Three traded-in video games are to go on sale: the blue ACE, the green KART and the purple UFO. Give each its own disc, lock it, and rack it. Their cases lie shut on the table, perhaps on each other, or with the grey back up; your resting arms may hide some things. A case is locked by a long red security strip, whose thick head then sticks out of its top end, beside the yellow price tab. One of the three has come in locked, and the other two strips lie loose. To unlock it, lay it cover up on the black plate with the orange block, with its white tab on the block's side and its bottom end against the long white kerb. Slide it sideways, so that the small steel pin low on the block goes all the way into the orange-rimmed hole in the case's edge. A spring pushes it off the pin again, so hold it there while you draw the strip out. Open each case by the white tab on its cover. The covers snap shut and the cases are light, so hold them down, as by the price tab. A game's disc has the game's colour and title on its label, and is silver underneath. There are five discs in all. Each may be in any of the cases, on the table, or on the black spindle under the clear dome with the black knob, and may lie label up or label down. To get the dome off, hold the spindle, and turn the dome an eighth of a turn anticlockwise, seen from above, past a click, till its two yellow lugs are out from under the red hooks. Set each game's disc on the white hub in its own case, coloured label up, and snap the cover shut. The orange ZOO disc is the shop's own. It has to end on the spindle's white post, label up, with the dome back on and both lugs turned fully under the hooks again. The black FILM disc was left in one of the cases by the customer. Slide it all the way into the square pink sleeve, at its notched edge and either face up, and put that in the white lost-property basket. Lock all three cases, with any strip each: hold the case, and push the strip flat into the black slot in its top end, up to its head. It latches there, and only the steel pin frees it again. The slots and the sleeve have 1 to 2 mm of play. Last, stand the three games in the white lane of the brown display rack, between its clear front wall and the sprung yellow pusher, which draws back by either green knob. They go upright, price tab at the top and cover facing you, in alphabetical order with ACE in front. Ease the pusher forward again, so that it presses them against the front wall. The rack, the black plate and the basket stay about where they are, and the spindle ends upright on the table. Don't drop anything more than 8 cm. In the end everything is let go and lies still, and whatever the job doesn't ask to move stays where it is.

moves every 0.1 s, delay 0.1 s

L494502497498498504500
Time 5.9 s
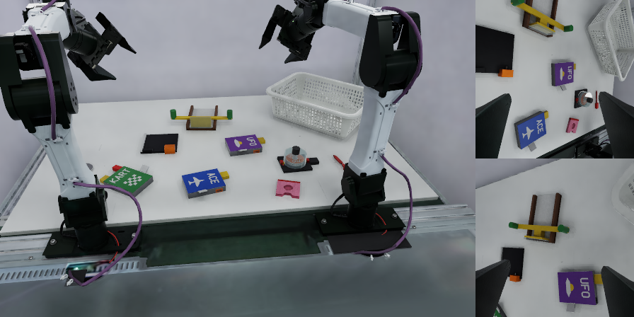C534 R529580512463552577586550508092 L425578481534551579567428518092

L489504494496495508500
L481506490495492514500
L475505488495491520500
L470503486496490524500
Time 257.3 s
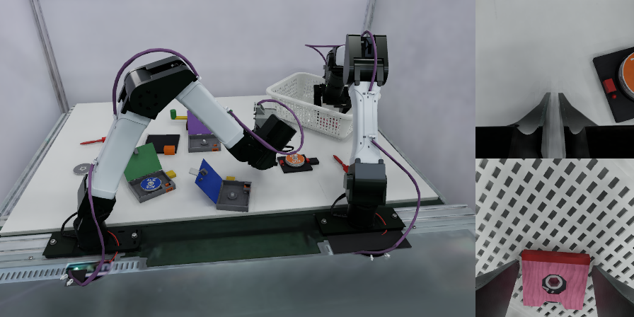C534 R585648533502591541600500494074 L520641464507537593600500492012

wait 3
R500492496 L491496500499499502500
R500484491498500499500 L482491501497498504500
R499474489 L469484501495497504500
R499466488 L462475502493497503500
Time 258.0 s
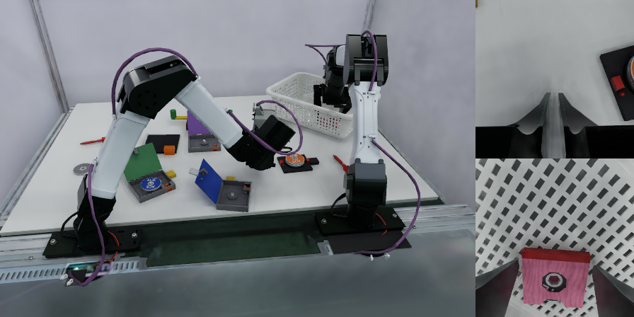C534 R585647532502592540600500494074 L517642464505539592600503493012

R501463491 L464473501493497502500
R501463491 L464476500493498501500
R501465490 L462483497492498503500
R501468489 L457488496491498504500
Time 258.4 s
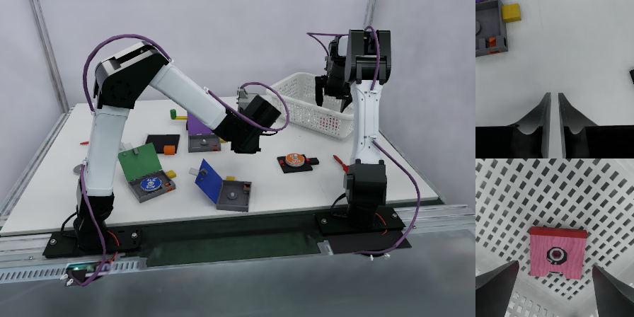C534 R585638530502591540600500494074 L505632467500542591600504498012

R501477491 L471492496493499503500
R499475491498500500500 L470491498493499502500
R496473490498499500500 L467491497493499502500
R493468489 L460490497492499502500
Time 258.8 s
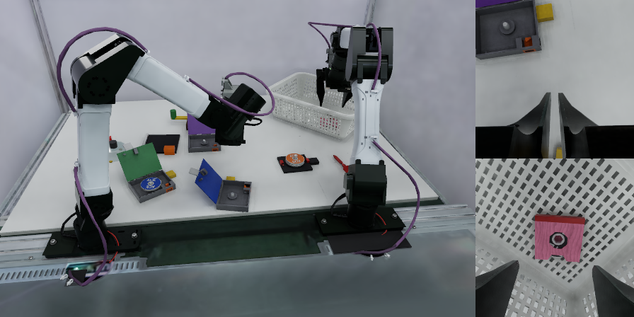C534 R585631529502592540600500494074 L494628467496547588600506501012

R494476490 L470489498494500501500
R488474487499498499500 L470489499494500501500
R484471486499497499500 L469492497493501502500
R480465485500496498500 L461492496492501503500
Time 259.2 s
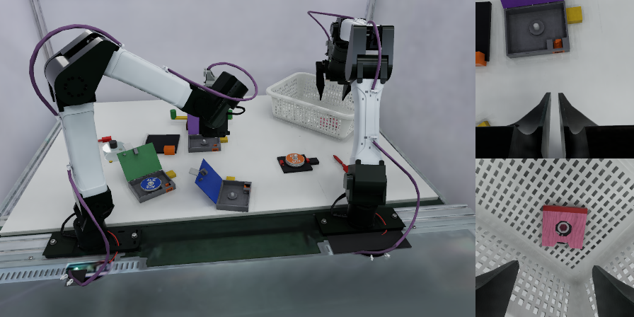C534 R582624527502592539600500495074 L484623468493551586600505504012

R485470489501497498500 L470493497494501502500
R482472486502497498500 L470491497494501502500
R479475484502496498500 L469493497493502502500
R474476481503496498500 L462493497492502503500
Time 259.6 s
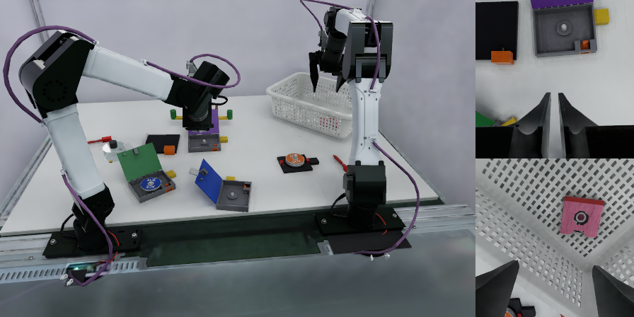C534 R575615525499591542600501500074 L473620468491554584600505507012

R480484483501497498500 L470494498494501502500
R478492479500496498500 L472493497494502501500
R477497479499496498500 L472495496493503501500
R472501474498496497500 L463494497492503501500
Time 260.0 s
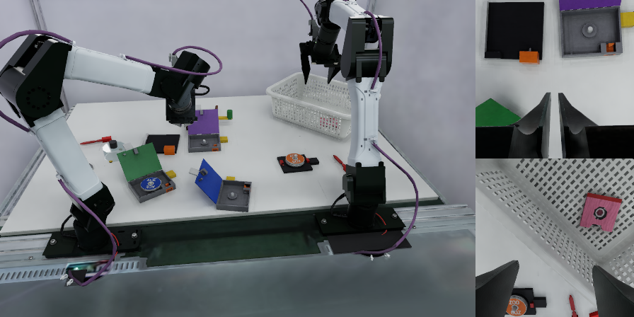C534 R566607520496589546600501507074 L462616469489557581599505509012

R481499483500498497500 L471495497494502501500
R476498482501497497500 L474494497495504501500
R476500482501497498500 L474496497494505501500
R472503478501496497500 L466494498494504500500
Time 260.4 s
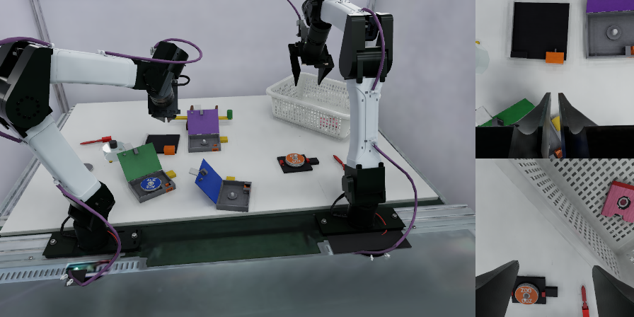C534 R556606514494589545599500513074 L451612469488560579599505511012

R481502485502498498500 L474494499495503500500
R476502485503496498500 L477493498496504499500
R475503485503497498500 L477493499496505499500
R472505482502496498500 L469489501496504498500
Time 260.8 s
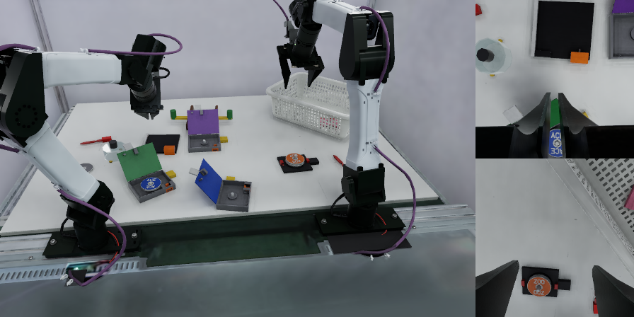C534 R547605507491589545598500519074 L439610469486563577599505513012

R468506480503496498500 L464484503498503498500
R465506480503495498500 L467481504499504498500
R469507481503496498500 L472480506500505497500
R469507483503496498500 L473479506501505497500
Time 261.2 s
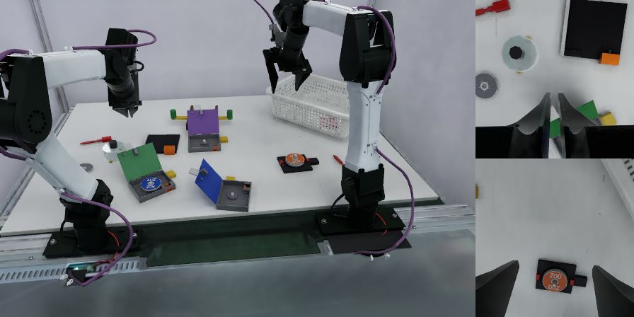C534 R535605499488589545596500527074 L425608469484566574598504518012

R469509482503496498500 L473479507501505497500
R467510481503496498500 L472478507502505498500
R477509487503498499500 L482481507502506498500
R477509487504498499500 L486483507502506498500
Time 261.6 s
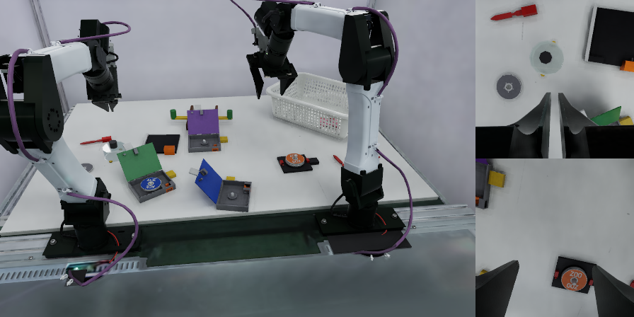C534 R523606492484588545594500534074 L412604470482566573598503522012

R476509486504498499500 L488486507502505498500
R471510483504497499500 L484486508502504498500
R474509486504497499500 L486488509502503499500
R473511485503497499500 L491490509502503499500
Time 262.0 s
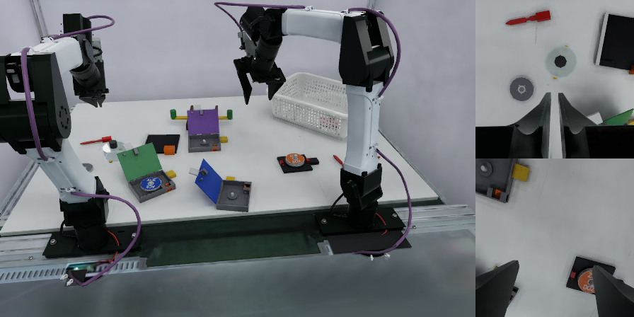C534 R514607486481587545592500540074 L405601470482565573597501523012

R473511486504497499500 L497491508502503499500
R469513484504497499500 L497490508502503499500
R478512489503498499500 L498490508502502499500
R476515488503498498500 L500491509502503499500
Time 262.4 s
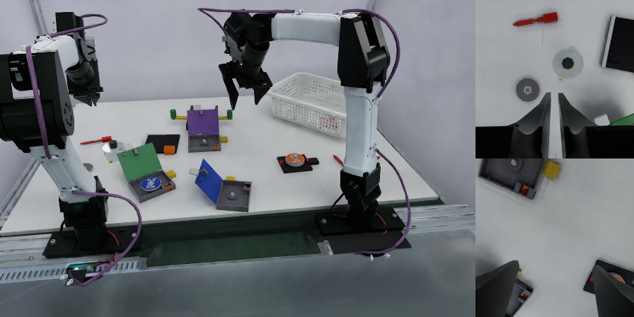C534 R504608479476586545589500546075 L402600470481565573597501524012

R475518488503498498500 L503493509502503499500
R470521485503497498500 L503493508502504499500
R476522489502497497500 L503493508502504500500
R474526488501497497500 L503493508502503500500
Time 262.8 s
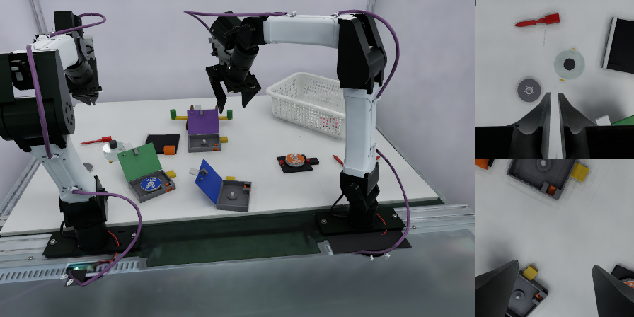C534 R495608473471584546586501551075 L402600470481565573597501524012

R474529489501497496500 L503494507502503500500
R469530486502497496500 L502495505
R475527490502498496500 L502497503
R472525488502497497500 L501498503
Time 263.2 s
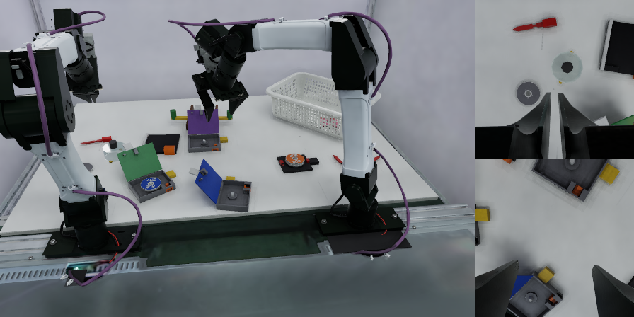C534 R486611467468584544582501557075 L402599472483565574598500522012

R471523490503497498500 L500498502
R465524489503496499500 L499498502
R472520494503498499500 L499498501
R468518491504497500500 L500498501
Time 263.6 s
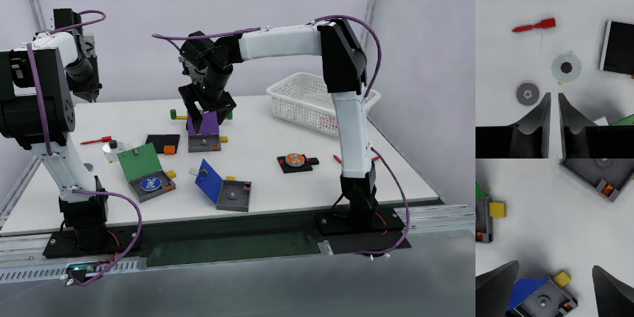C534 R478616460467585542579500562075 L402599472483565574598500521012

R466516491504497501500
R460517488505496502500
R468516493504497501500
R468519491504497500500
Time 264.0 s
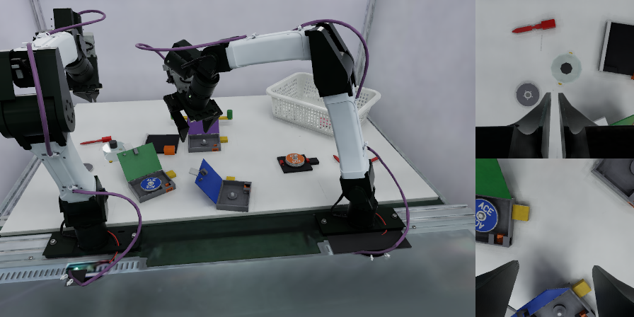C534 R469619455463584540575501567075 L402599472483564575598500521012

R467520492504497500500
R460521489504496501500
R470520493504498501500
R470522489504497501500
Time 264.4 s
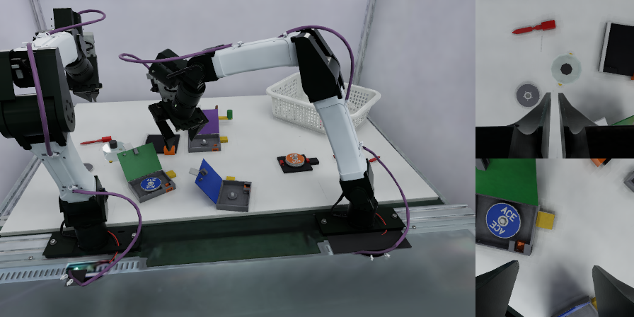C534 R460623449460583538570501571075 L402598472483564575598500521012

R469523489504497501500
R463526488504496501500
R469525491504497500500
R473526491503497500500
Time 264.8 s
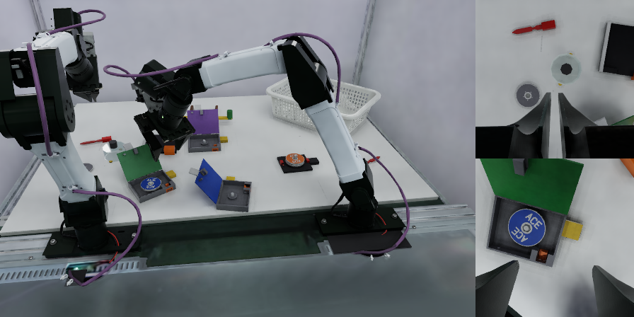C534 R451627444456582537566502575075 L402598472483564575598500521012

R477524494504498500500
R476522496504499501500
R478522496504499501500
R483521497503499500500
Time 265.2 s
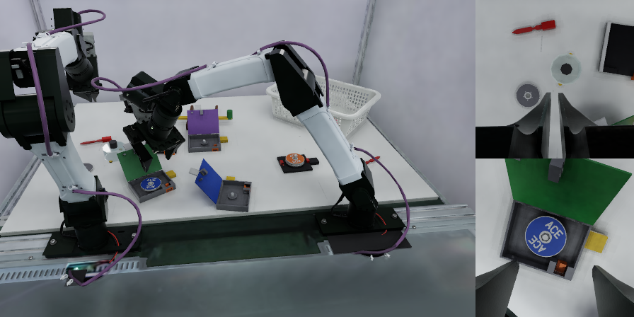C534 R445632440455582535563502578075 L402598472483564575598500521012

R486520500503500500500
R488519503503501500500
R489519504503501500500
R490520503503500500500
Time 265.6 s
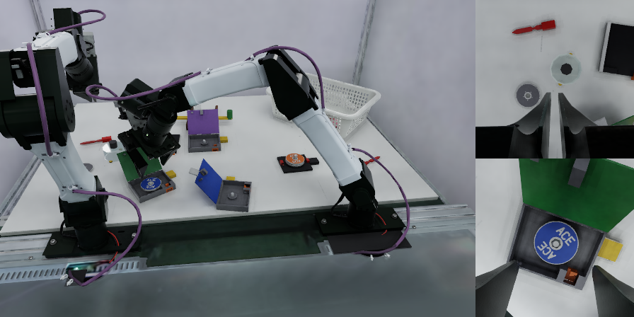C534 R442635438454582534562502579075 L402598472483564575598500521012

R491520502503500500500
R491520501503500500500
R493519501503500499500
R495519502503500499500
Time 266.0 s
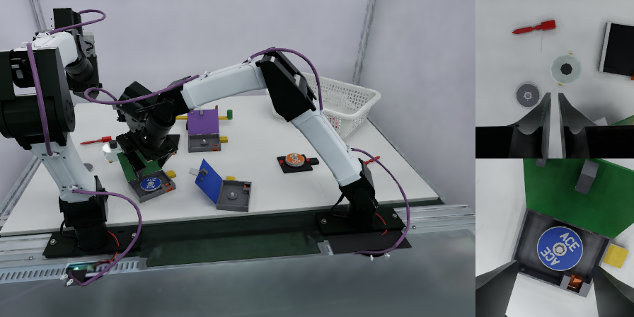C534 R440636438453581534561503579075 L402598472483564575598500521012

R496518503503501498500
R497517504503501498500
R498517504503501498500
R498516504503501498500
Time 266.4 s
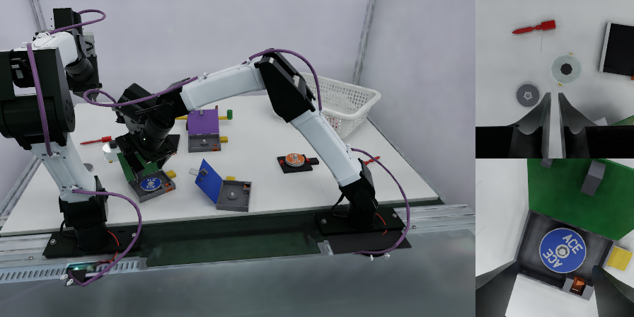C534 R440637437452581534561503579075 L402598472483564575598500521012

R498514503503501498500
R499509502
R500503502
R499498502
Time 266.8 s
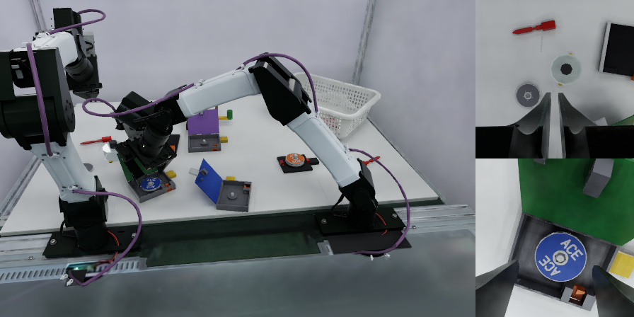C534 R440642438455581536562500578075 L402598472483564575598500521012

R500497501
R500497501
R501498500
R501498500
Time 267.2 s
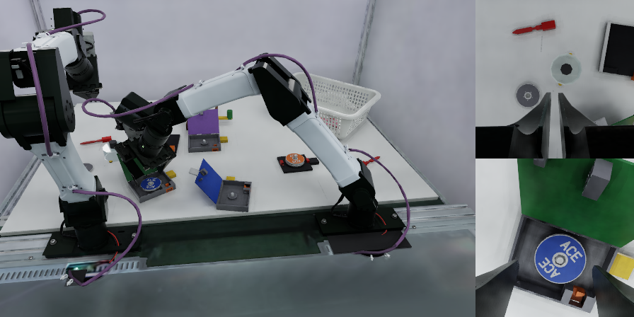C534 R439642438454581537562499578075 L402598472483564575598500521012

R501498500
R501498500
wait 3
R500503502
R500507504500500501500
R499510505
R499511503
R501513501
R503517501
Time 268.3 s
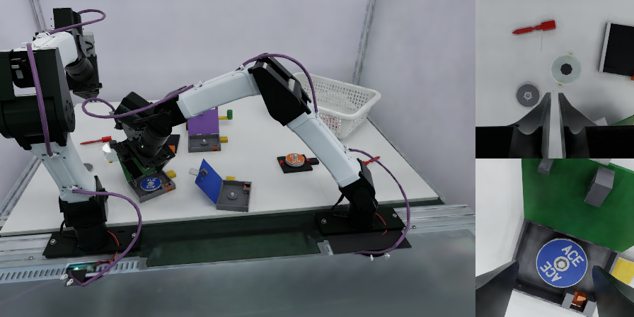C534 R438642438452579538562500579075 L402598472483564575598500521012

R505520500
R506522500
R505518501
R503515501
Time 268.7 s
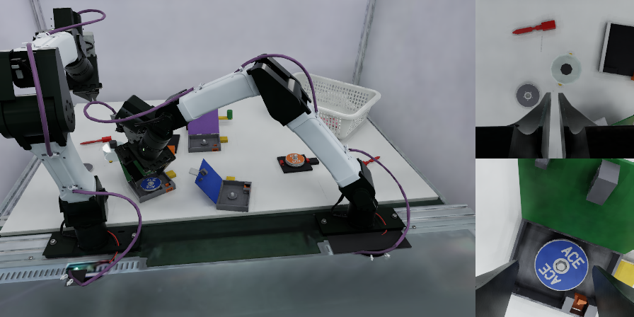C534 R438644438452579538562500579075 L402598472483564575598500521012

R503512501
R503512501
R504513501
R504513501499501497500
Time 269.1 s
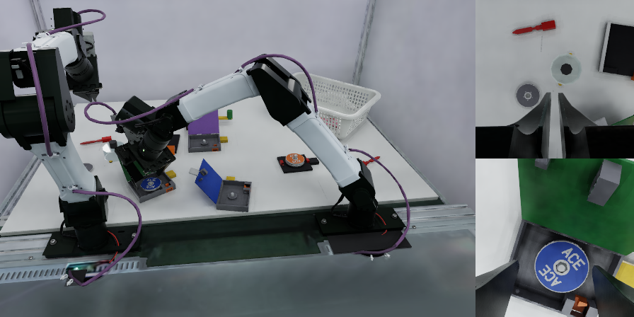C534 R438644438452579538562500579075 L402598472483564575598500521012

R504513501499501497500
R504511501
R503508501
R502504500
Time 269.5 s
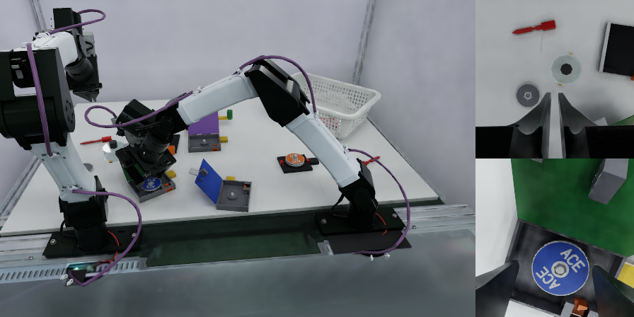C534 R439647439453580538562499579075 L402598472483564575598500521012

R502501500
R501501499
R501501499
R501501499
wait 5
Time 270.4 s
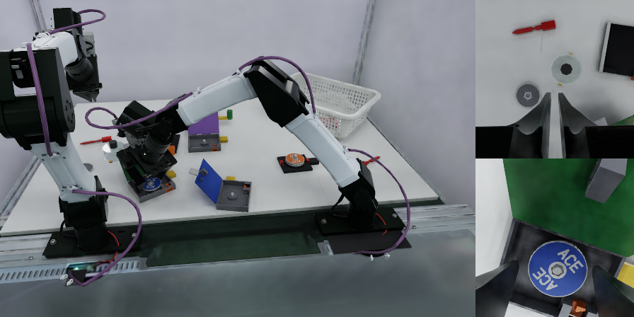C534 R439647439454581537562499578075 L402598472483564575598500521012

hold
hold
R499499499500500501460
R499499499500500501460
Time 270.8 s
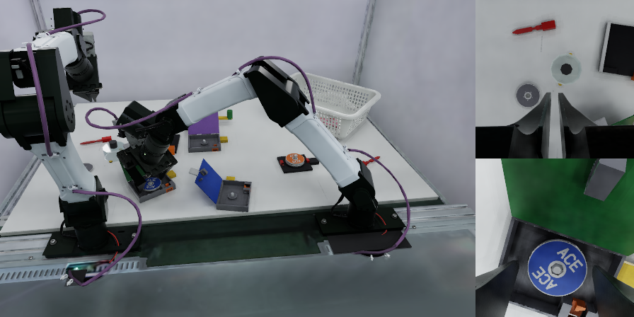C534 R439648439454581537562499578069 L402598472483564575598500521012

R499499500500500501460
R499499500500500501460
R499499499500500501460
R499499499500500501460
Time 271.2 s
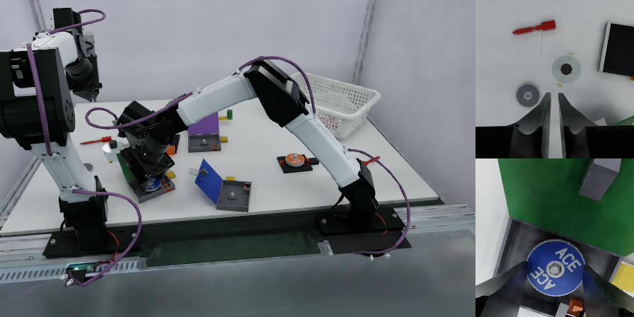C534 R439648439454581537562499578055 L402598472483564575598500521012

R501495499500500500490
R503491499500500499490
R503484499
R503477499
R501473500
R498470500500500502490
R500463497500499502490
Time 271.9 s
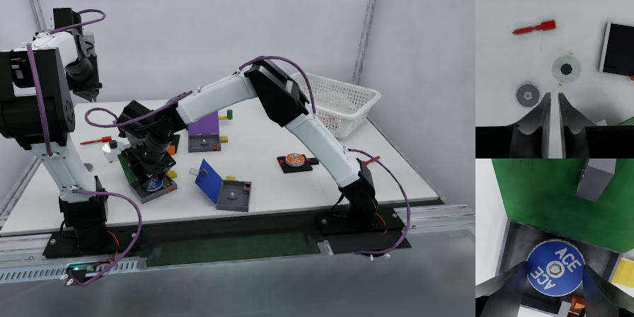C534 R441647438457582537562498578055 L402598472483564575598500521012

R506459494500499501490
R514443490
R519426488500498503490
R514430491501498505490
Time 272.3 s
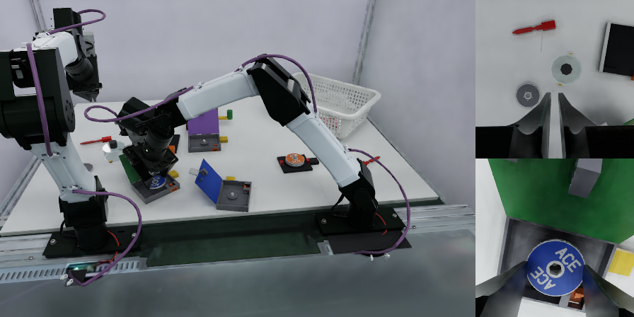C534 R444643438460584536562496578055 L402598472483564575598500521012

R520428488501497506490
R527434485500496504490
R541440482500494502490
R551442480499493501490
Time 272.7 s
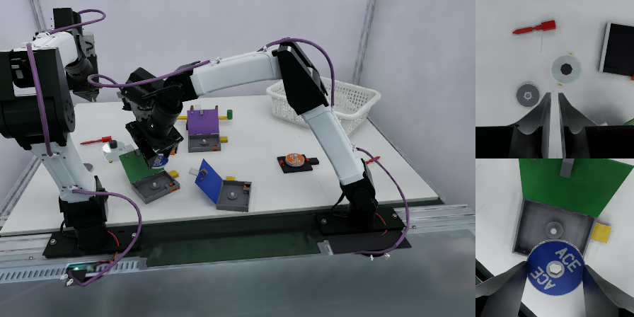C534 R449625436455582536562499579055 L402598472483564575598500521012

R554452481500492502490
R551461484500492502490
R546472486501492501490
R544482488501491501490
